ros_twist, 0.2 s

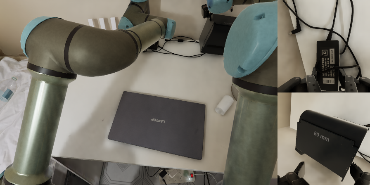R 793 -271 196, 31 -35 -88, -13 90 -41, 88. L 824 71 23, 20 -7 -98, -91 34 -21, 44. Camera -8 54 740, 57 6 -82, 2 -100 -6

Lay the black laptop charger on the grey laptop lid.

right_twist: {linear: {x: 0.000, y: 0.000, z: 0.000}, angular: {x: 0.00, y: 0.00, z: 0.00}}
right_gripper: {position: 0.088}
left_twist: {linear: {x: 0.000, y: 0.000, z: 0.003}, angular: {x: 0.00, y: 0.02, z: 0.00}}
left_gripper: {position: 0.004}
